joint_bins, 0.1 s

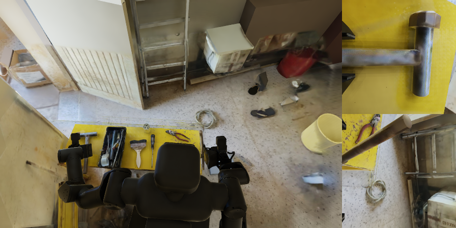R joints 28 -10 -11 -162 -19 81 1, 352 -227 242, 79 13 -60, 16 -99 0, 105. L joints 10 47 20 -72 25 56 -26, 332 648 18, 42 7 -90, 21 -98 2, 51. Camera -122 15 1332, 53 2 -85, 6 -100 1

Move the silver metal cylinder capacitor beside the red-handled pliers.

128 128 128 128 128 128 128 255 129 128 129 127 128 128 128 127
